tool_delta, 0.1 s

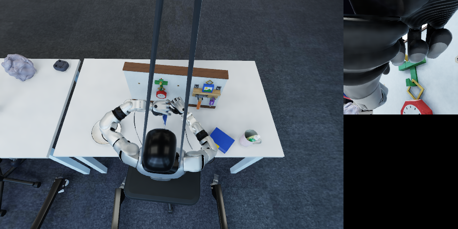R -4 873 550, -87 44 21, -30 -83 46, 29, tips -40 73 130, -38 115 129, -32 75 77, -47 78 73, -57 81 60. L -20 827 459, 18 98 6, 98 -17 -3, 18, tips 15 82 129, 12 113 129, 14 81 76, 29 84 75, 42 84 66. Camera 1057, 2 88 48, 100 -2 0

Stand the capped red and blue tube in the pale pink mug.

R501495504502501501504t500500500i500499500l500500500 L498503497498500502482t500500500i500499500
